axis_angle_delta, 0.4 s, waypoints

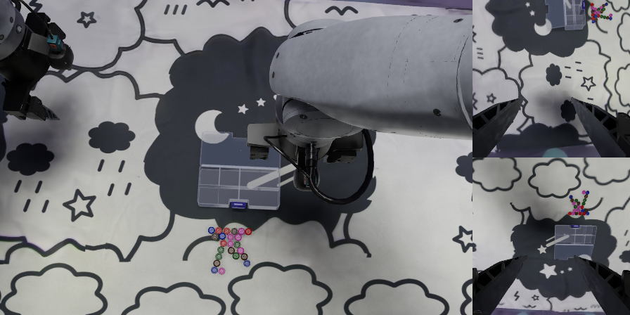R 372 -90 149, 0 0 -100, 4 100 0, 77. L 475 254 138, -2 -19 -98, -99 12 -1, 78. Camera 154 4 865, 29 -1 -96, 0 -100 1

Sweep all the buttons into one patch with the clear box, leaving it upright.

done
